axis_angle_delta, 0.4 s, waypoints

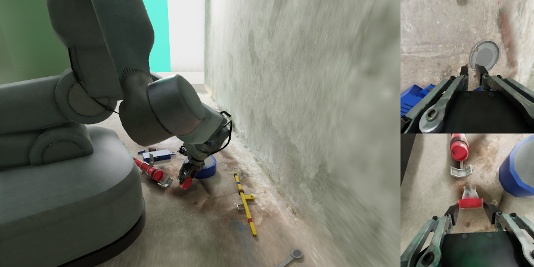R 234 -93 67, -12 41 -90, 97 25 -1, 55. L 463 241 50, 23 -20 -95, 72 -62 30, 16. Camera -104 -749 558, 49 79 -36, 85 -52 0

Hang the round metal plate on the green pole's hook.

right position: -3.8 5.5 0.3; rotation: 0.71 -0.01 0.71 0.3; gripper: 1.4
left position: 0.0 0.0 0.0; rotation: 0.72 0.68 -0.17 0.1; gripper: 1.6
